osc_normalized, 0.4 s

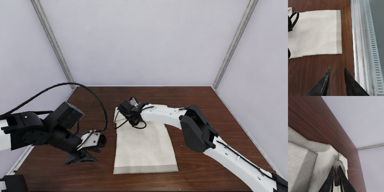R 454 -16 40, 83 -38 -40, 11 -60 79, 12. L 131 184 111, -2 -59 -81, -100 -1 2, 32. Camera -79 6 575, 77 0 -63, 0 -100 0

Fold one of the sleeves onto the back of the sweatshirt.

[-0.005, -0.006, -0.017, -0.003, 0.014, 0.003, 0.01, -0.001, -0.004, -0.001, -0.001, -0.005, 0.002, 0.31]
